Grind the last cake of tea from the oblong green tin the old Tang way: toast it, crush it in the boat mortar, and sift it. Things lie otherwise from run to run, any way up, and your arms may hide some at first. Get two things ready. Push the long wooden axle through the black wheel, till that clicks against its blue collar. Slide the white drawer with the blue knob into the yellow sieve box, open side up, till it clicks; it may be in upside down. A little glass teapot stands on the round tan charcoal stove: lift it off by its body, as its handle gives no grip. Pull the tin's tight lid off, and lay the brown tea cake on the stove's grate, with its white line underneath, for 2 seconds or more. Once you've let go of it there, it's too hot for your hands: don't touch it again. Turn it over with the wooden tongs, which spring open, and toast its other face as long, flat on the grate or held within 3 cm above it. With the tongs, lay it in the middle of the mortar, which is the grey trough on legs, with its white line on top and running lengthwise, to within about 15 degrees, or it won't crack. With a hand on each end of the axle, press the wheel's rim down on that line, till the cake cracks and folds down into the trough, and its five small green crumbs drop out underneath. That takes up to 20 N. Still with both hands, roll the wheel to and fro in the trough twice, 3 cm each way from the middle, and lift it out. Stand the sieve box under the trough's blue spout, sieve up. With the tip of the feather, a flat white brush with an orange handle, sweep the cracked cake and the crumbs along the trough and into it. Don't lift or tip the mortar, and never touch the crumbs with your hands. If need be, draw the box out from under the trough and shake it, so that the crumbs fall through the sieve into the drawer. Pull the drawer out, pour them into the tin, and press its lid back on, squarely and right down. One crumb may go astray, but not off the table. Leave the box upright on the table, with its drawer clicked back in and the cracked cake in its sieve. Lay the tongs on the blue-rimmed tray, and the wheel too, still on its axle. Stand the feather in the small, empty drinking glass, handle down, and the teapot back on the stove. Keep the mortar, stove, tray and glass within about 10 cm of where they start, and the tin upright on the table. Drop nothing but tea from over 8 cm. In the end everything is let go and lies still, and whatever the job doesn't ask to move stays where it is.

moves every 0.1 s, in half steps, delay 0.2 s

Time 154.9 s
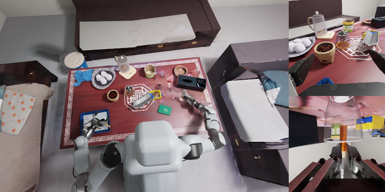C568 R600830385428520566432495427012e626760266 L413797336545526585588500453100e410745190

hold
hold
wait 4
R501500498500500500520
R501500498500500500520
R501500498500500500517
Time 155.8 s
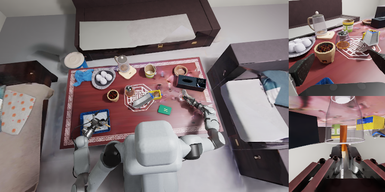C568 R600830385428520566432495427012e626761266 L413797336545526585588500453100e410745190

R501500498500500500506
R502500497
R506500494
R531482472e509494475
R556464452e522480457
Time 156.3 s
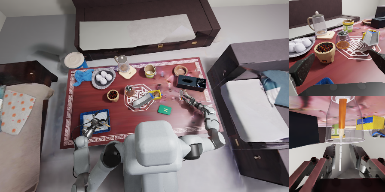C568 R601830385428520566432495427030e627760265 L413797336545526585588500453100e410745190

R573456440
R570456437
R527472434482510506540
R487484430466522509540
R433496418454526514540
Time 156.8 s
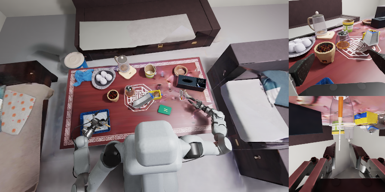C568 R615821373429521568430493429034e633752255 L413797336545526585588500453100e410745190

R411498416448528515540
R397496431447528517532
R395494449447530517520
R393492478447530517507e510460487
R391490500447530517500e508492514
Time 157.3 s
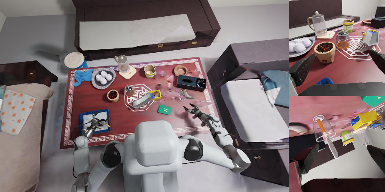C568 R603822357447544572416460463096e642732235 L413797336545526585588500453100e410745190

R390488518448530515500
R388486529450532516500
R386484535452532517500
R388484536452532517500
R389484539452532517500
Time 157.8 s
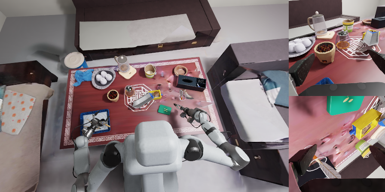C568 R579823357461572557420443517100e640735240 L413797336545526585588500453100e410745190

R389484542452532517500
R401492549452534517500
R410498557450534516500
R433512574448534515500
R448522588448536515500e420518651
